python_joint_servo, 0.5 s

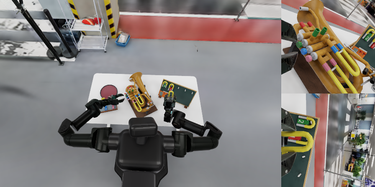R joints -25 -68 58 -138 -62 5 -77, 473 -248 242, 94 -21 -27, -19 -97 13, 45. L joints -10 71 -31 -115 8 5 -25, 476 195 147, 54 -61 -58, -79 -16 -59, 24. Camera -147 -10 1415, 47 3 -88, 5 -100 -1
right.servo_j([-0.444, -1.186, 1.018, -2.412, -1.091, 0.090, -1.350])
right.gripper.move(0.045)
left.servo_j([-0.174, 1.241, -0.538, -2.009, 0.144, 0.092, -0.433])
left.gripper.move(0.024)

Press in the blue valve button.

right.servo_j([-0.453, -1.151, 0.927, -2.279, -1.328, -0.024, -1.368])
right.gripper.move(0.032)
left.servo_j([-0.173, 1.242, -0.537, -2.009, 0.144, 0.092, -0.433])
left.gripper.move(0.023)
